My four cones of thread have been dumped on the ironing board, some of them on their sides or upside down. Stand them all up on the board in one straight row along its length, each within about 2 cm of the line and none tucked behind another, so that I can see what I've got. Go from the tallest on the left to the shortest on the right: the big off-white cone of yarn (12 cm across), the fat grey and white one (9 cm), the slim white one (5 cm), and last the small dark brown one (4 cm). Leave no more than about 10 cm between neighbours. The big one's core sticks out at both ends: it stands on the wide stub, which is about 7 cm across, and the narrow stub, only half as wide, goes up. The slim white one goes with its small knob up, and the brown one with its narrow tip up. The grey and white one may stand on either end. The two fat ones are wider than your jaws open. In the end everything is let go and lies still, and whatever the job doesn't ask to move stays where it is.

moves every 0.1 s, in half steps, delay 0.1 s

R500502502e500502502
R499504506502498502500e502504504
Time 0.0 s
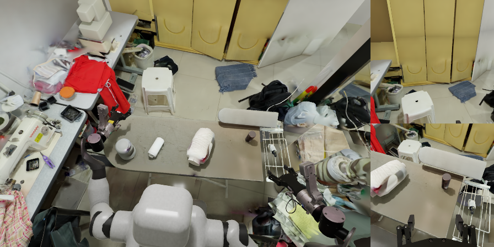C563 R597714303476557579596501528071e588723193 L415747401533526591594499466071e397767271

R495510512502494504500e505510510
R492514521504492506500e509514515
R486518527505488510500e512518521
R485522533505486510500e514522525
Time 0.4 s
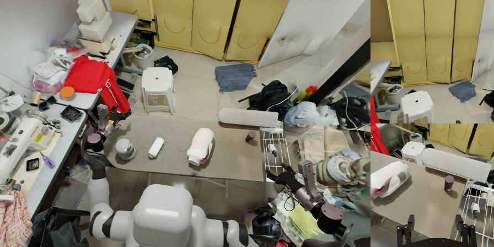C563 R596717306471555578594503533071e589725195 L415747401533526591594499466071e397767271

R479524540507484509500e515524531
R472528544507482511500e515528535
R468530549507480511500e515528539
R462532551507478511500e518526543
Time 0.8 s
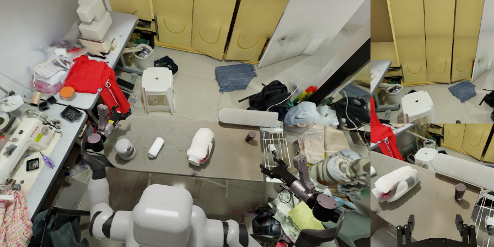C563 R591723314458549576589509544071e592730201 L415747401533526591594499466071e397767271

R456534554507478509500e518524545
R450536554507476509500e518522547
R444536555507476507500e518520551
R440540553506476505500e518516553
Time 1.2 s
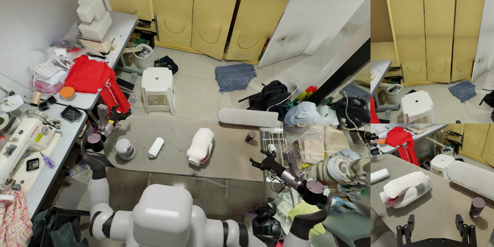C563 R582730325442542570580512559071e596734210 L415747401533526591594499466071e397767271

R438538551506474503500e519512555
R438540547504474502500e521506556
R437540541504474500500e519502555
R439544535502476498500e518498553
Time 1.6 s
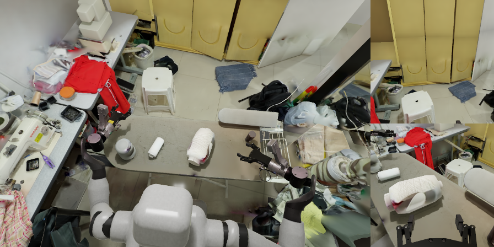C563 R569739335430538560568511573071e599736221 L415747401533526591594499466071e397767271

R440544531502478498500e516494549
R446546527502478496500e516490547
R453546520500478494500e516488545
R459546515499480492500e513486541
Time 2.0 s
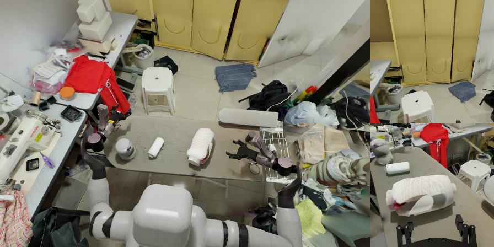C563 R557748340422539548555509583071e603735230 L415747401533526591594499466071e397767271

R465544511501482492500e511486535
R472544506499486492500e510484529
R482542503499488490500e510484525
R488538501499488490500e508484523
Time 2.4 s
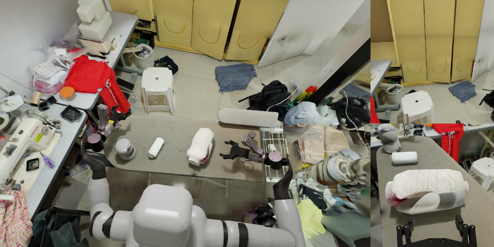C563 R550758342419544538545506589071e605732237 L415747401533526591594499466071e397767271

R490532501499490492500e508486519
R494528500500492494500e505486516
R498524500500494496500e505488512
R500516500500496496500e503492508
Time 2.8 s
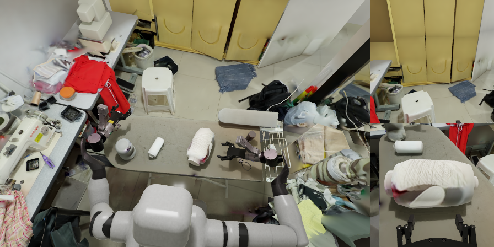C563 R548765342419548532539504592071e606729241 L415747401533526591594499466071e397767271

R502508500e502496504
Re500498500
hold
hold
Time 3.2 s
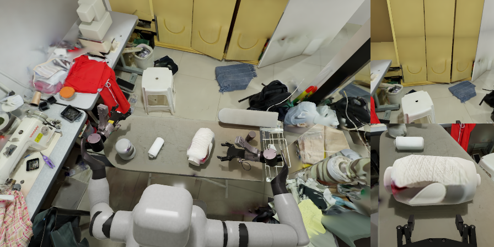C563 R548766342419549531538504592071e607729242 L415747401533526591594499466071e397766271

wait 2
L508496501502502500500e500498502
L535488507504510502500e499496510
L573476512508520503500e496490524
L607464513513528507500e495486535
L635460507515536509500e493480543
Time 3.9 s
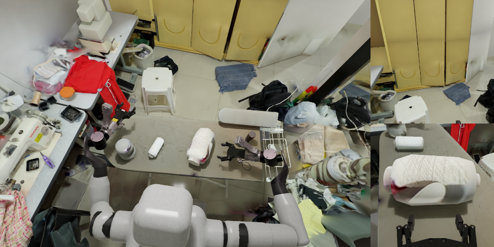C563 R548766342419550531538504592071e607728242 L425743403541523588590502457071e396765274

L656458497517544513500e490474551
L669462486517550517500e489468557
L674470472518552519500e489462561
L669484456518552523500e489458559
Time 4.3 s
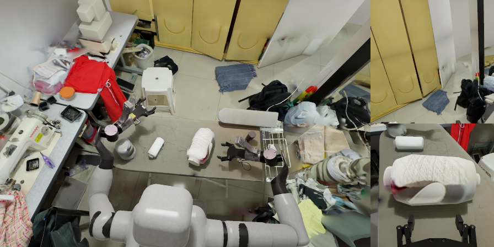C563 R548766342419550531538504592071e607728242 L458735401566518573571517432071e394760284

L658502443518554525500e487452557
L639520434516554527500e487448555
L615538430515552531500e486444551
L590552428513548533500e486442547
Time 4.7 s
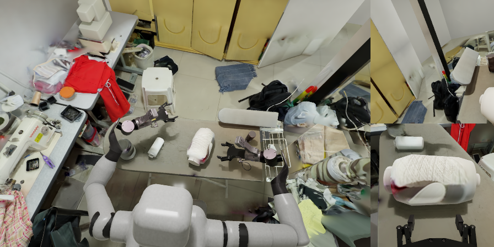C563 R548766342419550531538504592071e607728242 L489737388586524545535536414071e392750295

L563564431511544533500e485442541
L537572439509540531500e485446533
L516574449507534532500e486448529
L499570458504528530500e488452523
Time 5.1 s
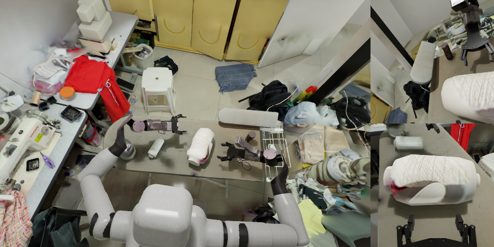C563 R548766342419550531538504592071e607728242 L502750373589541519498546411071e389740303

L487562465502524526500e490458519
L480552476502518520500e491466513
L481538486501512514500e493474509
L487522493501508510500e497484506
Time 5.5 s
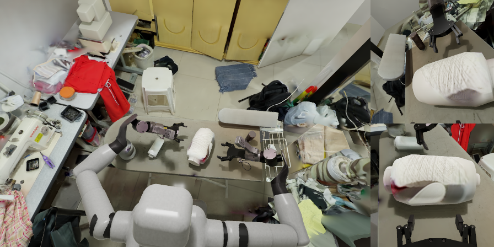C563 R548766342419550531538504592071e607728242 L500762366583555506476546414071e387732306

L494508499e498492504
hold
hold
hold
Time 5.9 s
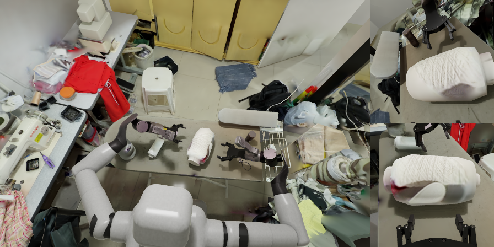C563 R548766342419550531538504592071e607729242 L498764366582558504473545415071e387730307

hold
R492508505500500500465 L506506500500500500460
R485514507500500500465 L514512499500500500460
R479516510500500500476 L518516499500500500460
R481516510500500500493 L518518499498500500460
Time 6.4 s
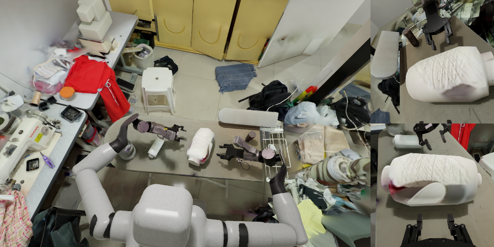C563 R547768343419550531538504593041e606730243 L500765366581558505473545415035e388731308

R479516510e497504512 L518518499498500500471
R481518510e499502512 L520516498500500500487
R481516510 L520516498
R481514512 L518518499
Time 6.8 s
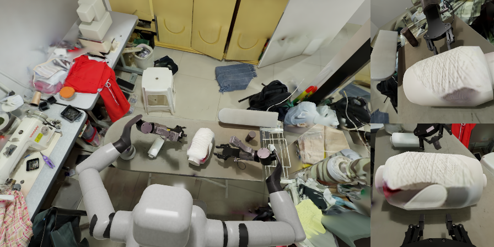C563 R543772344419550531538504593037e605732245 L503768366581558505473545415000e391732309

R479508510 L520516498
R483504509 L522514496
R483500507 L525508492
R481498508 L525506488
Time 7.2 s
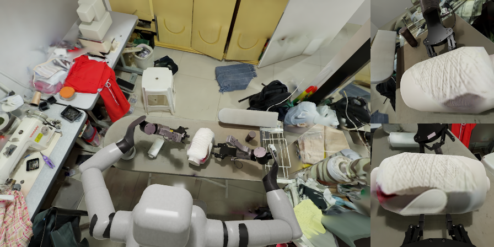C563 R540774346419550531538503592037e604734247 L507770366581558505473545415000e393733310

R480496506 L525500482500502498500
R482494501502498504500e502496506 L524496476498506496500
R484492497e502494504 L520496478498506496500
R486494497500498504500 L520496476500506498500
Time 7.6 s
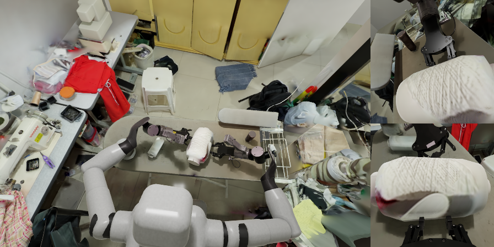C563 R537773347419549531538503593037e604735248 L511770363582557503472545415000e395734310

R480490498 L526494470500508496500
R480488498502498506500 L526492470498508496500
R480486500502496506500 L524488472498508496500
R480482500502496506500 L526484472500508494500
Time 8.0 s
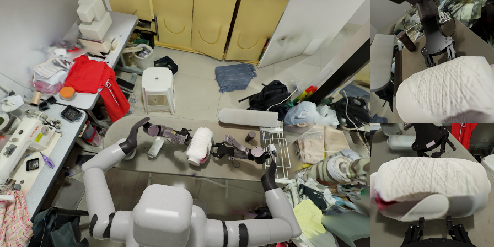C563 R537773347419549531538503592037e604734248 L511770363582557503472545416000e395734310

R478464500508496503500 L522468474502508496500
R478448502512496503500 L520450474502506496500
R457434510522492502500 L498436480504504498500
R435432515528490502500 L477434486504502500500
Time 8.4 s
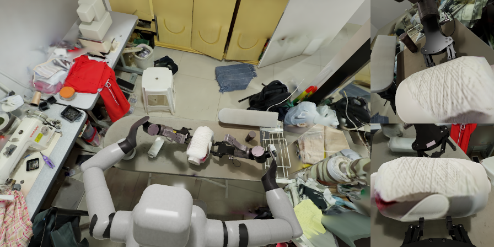C563 R536769348420549533537499593037e604734248 L511766363581558505472546416000e394732310

R423432520532490501500 L463434493504500502500
R421432519532488501500 L461438493504500502500
R421432517534488501500 L459440493504498502500
R419432517534488501500 L459440495504498502500
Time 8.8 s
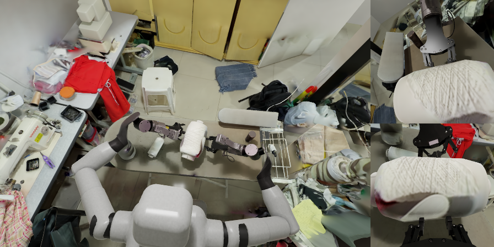C563 R526760353420546539532479592037e603736251 L500755366579561510474547416000e387727308

R419432515532488499500 L460440497506498501500
R419430515532488499500 L458442499506498500500
R417430513532488501500 L458442497504496500500
R417430511532486501500 L458444499504496502500
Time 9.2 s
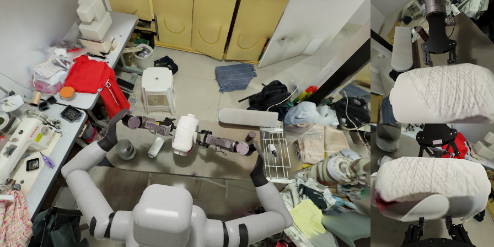C563 R515751358420541544527459587037e599739258 L488746369576563516478549416000e380722305

R417430511534486501500 L458442499504496500500
R416428509534486501500 L458442499504496500500
R416430507532486501500 L458444499504496500500
R416428505532486499500 L460444501504494498500
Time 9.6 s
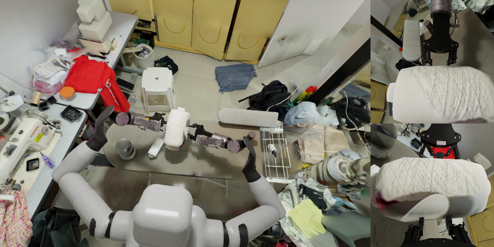C563 R503741364419534548521440578037e595742266 L475736372573564523482550415000e374717301

R416430503532486499500 L458446501504494498500
R414430503532484499500 L458446499504496498500
R414432503532484499500 L460446501504496498500
R416432501532486499500 L460444503504494498500e482468481
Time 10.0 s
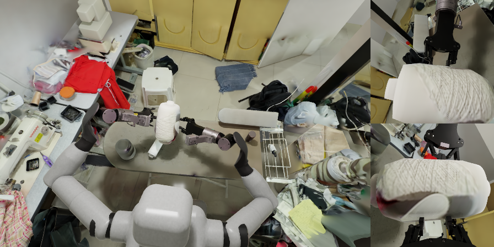C563 R492731368418528551514425564037e589743275 L463727374571564529488552415000e370713296

R416432499532484499500 L462444501504494496500e482468479
R413434497530484500500 L460448503504496496500
R437456489518488503500 L484468497
R460474481508490503500 L509482491
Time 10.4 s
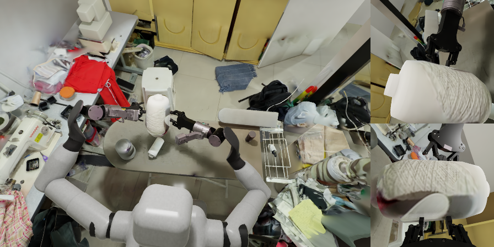C563 R481721373417521552509413549037e583742284 L452718377569563536495554416000e366708292

R474488480502492504500 L523492486500506498500
R474488480502492504500 L523492486500506498500
R476488480502492504500 L523492486502508498500
R476490480502492504500 L525494486502508498500
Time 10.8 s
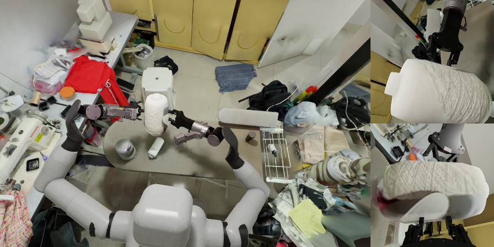C563 R480720373417520551508412548037e582742285 L451717378569563536496554416000e366708292

R476490480500492504500 L525494486500508498500
R476490480500492502500 L525494486500508498500
R466482481506492501500 L517488487500506498500
R456476484510490501500 L509482489
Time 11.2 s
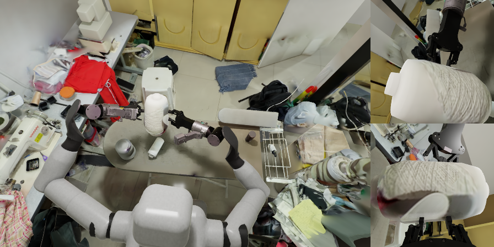C563 R479720373417520551508412547037e582741285 L450717378569563536495553415000e366708292

R449472484512488503500 L503478492502504496500
R447470484512488503500 L503476492502504496500
R446470480512488501500 L505476490500504496500
R450474478510488501500 L511478487e498482496
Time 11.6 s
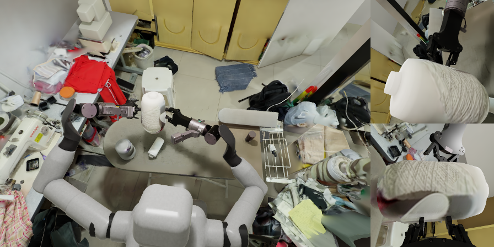C563 R476717375416518551506409541037e580741288 L446714379568563537498553415000e365707291

R448480478512488503500 L507486489502504496500e495482492
R442488481514488503500 L503492492
R440490481512486501500 L501496492500504496500
R438488479512486501500 L501496492
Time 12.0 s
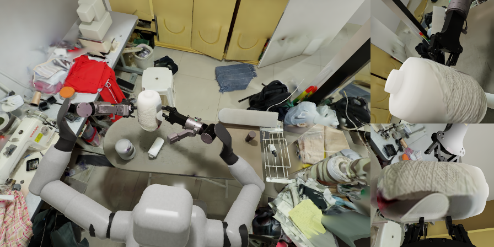C563 R471716376416515552504406534037e577741290 L442713380568562539500553415000e364705289

R438488479512486501500 L499496492500504496500
R440498477510486501500 L503504492500504496500
R444504475510488501500 L507510491500506496500
R446510474508488503500 L509514493500506496500
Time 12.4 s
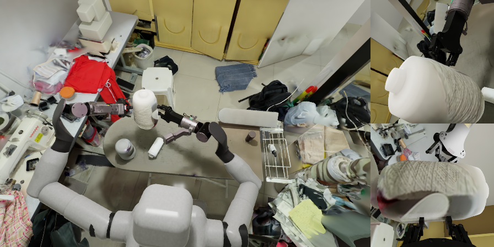C563 R466716378415513551502404528037e574741293 L437714381567562541503553415000e363705287

R446510474506488503500 L509516493500506496500e495494490
R446510474506488501500 L509516491500506494500e495492490
R446508472506486503500 L511514491500506496500
R448510472506488503500 L513514493500506496500
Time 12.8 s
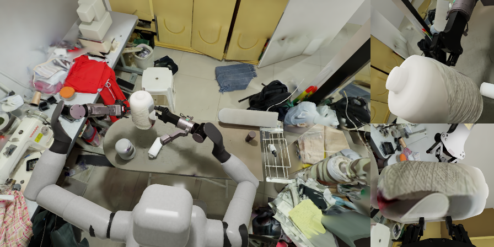C563 R462720380414511550501403524037e571742294 L432719382567562541505552415000e361704284

R448512474506488503500 L515518493500508496500
R448514472506488503500 L515518491500508496500
R448512472506488503500 L515518491500506494500
R455502470504488504500 L521508490500508494500
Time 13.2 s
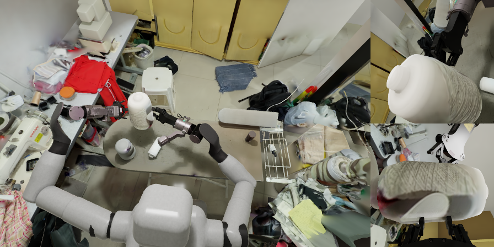C563 R458725381414510550501402520037e569743294 L429724383567562542506551414000e361705283

R453502470502488504500 L521508490500508496500
R452506472504488504500 L519512492500508496500
R448512472506488501500 L517518493500508496500
R448510472506488501500 L517518493500506496500
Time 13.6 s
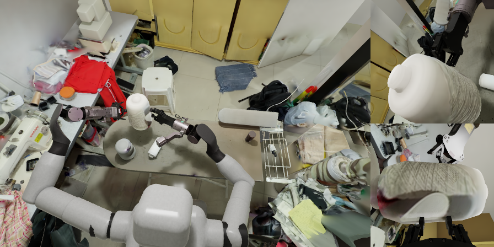C563 R456729382413509549500402518037e567744294 L426728384567562542507551414000e360706282

R448510472506488503500 L517516493500506494500
R453502470504488504500 L523506490501508494500
R453502470502490504500 L523508490500508496500
R450504472504490504500 L521510492500508496500
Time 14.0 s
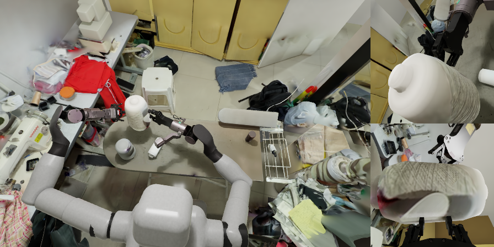C563 R453733383413508549499401515037e565745295 L423732385566562542508550414000e360706281

R448508472506488503500 L518516495500508494500
R447510470506488503500 L518516495501508494500
R447508470504488504500 L520516494501506494500
R451500470502488504500 L523506492500506496500
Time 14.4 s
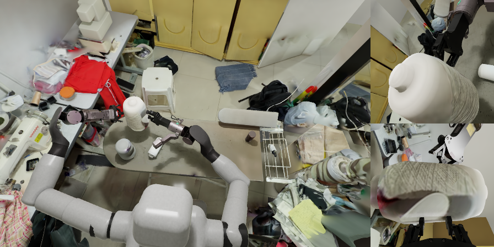C563 R450737384413508549498401512037e562746295 L420737386566561543509550414000e360707280

R451498470504488504500 L523506492500508494500
R449502470506488503500 L522510494500508494500
R447508470506488503500 L520514496500506494500
R448506472506488505500 L520514496501506494500
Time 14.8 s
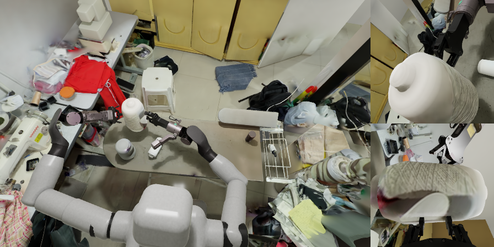C563 R447741384412507548498400510037e560746296 L417740386566562543511549413000e359707280

R446506472504488504500 L520514496501508494500
R451498470502490504500 L526506494500508494500
R453496470504490504500 L528506496500508494500
R452500474506490503500 L526510496501508494500
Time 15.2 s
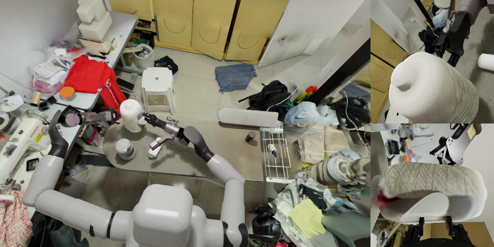C563 R443745385412506547497400507037e557747296 L414744387566561543512548413000e359708279

R448506474506488503500 L524514498501508494500e503496508
R448506474506488503500 L524514498500508494500
R446502472506490505500 L522510498501506494500
R454492472504490506500 L530500498501508494500
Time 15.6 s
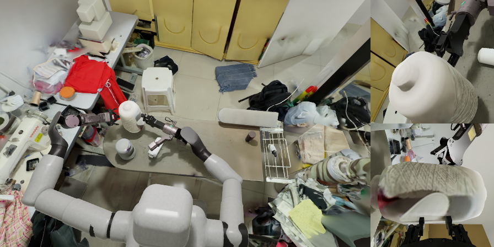C563 R440749386412505547497400504037e553747297 L411749388566561544513548413000e359707280

R455496470504490504500 L532506495501508494500
R454502472504490504500 L532512495501508494500
R456500472502490504500 L534510495501508494500
R461498471502490504500e489494507 L538506493500510494500
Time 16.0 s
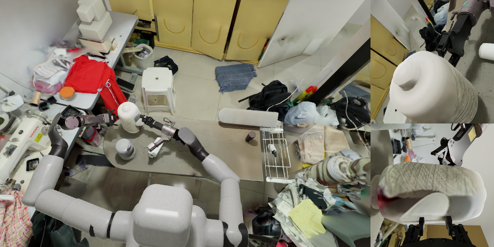C563 R438753387411504546496400502037e551747297 L409753388565561544514548413000e360708280

R465502471500490502500e493494507 L542508493500510494500
R478500478500494502500 L536504495500508496500
R489498487500496502500 L526500496500506498500
R495500492500498500500 L518500497500504498500
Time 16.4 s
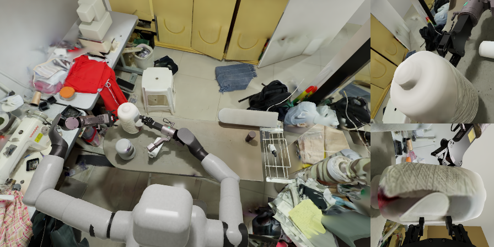C563 R438754386411504546497400502037e551747298 L408754389566561544515547413000e360708280

R500500498500500500500 L510502497500502500500
R508500503500502500500 L500502500
R517502509500504500500 L488502501500498500500
R519502510 L482502501
